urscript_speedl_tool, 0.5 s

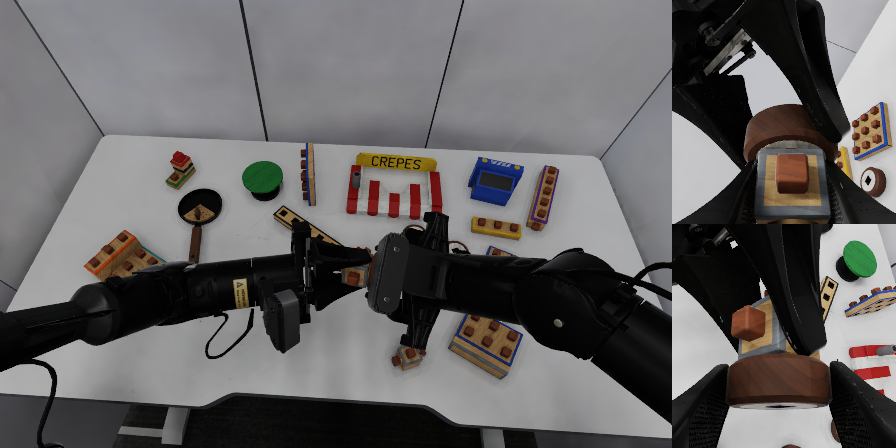R 55 438 225, -55 70 45, 22 -39 89, 51. L 28 443 232, 97 12 20, -4 92 -38, 31. Camera 695, 0 83 56, 100 0 0

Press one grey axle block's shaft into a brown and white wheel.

speedl(in_tool([0.000, 0.002, 0.001, 0.00, 0.00, 0.00]), a=5) # right
rq_move(228) # right
speedl(in_tool([-0.001, 0.000, 0.000, 0.01, 0.00, 0.01]), a=5) # left
rq_move(133) # left
